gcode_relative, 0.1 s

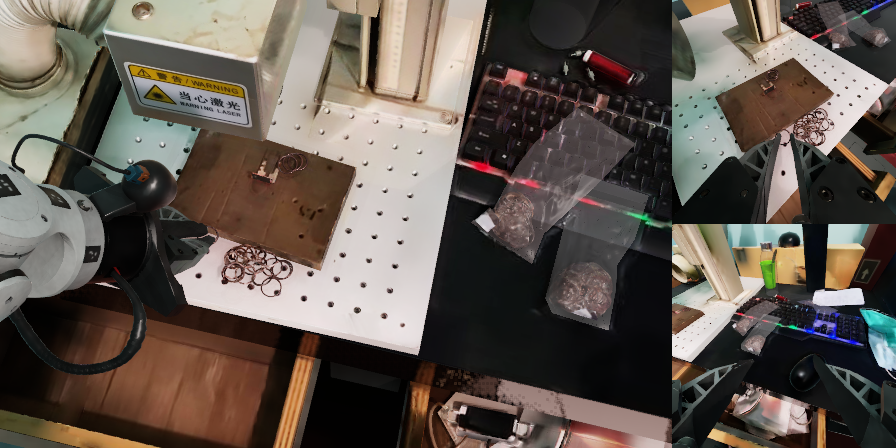R 355 -289 105, 77 25 -59, 28 -96 -5, 82. L 400 181 34, 47 -38 -80, -65 -76 -3, 17. Camera 107 -13 769, 41 9 -91, 23 -97 0

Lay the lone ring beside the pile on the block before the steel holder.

T2 G91 G1 X8.1 Y-3.0 Z1.2 A-0.3 B-0.9 C4.6 S15.2
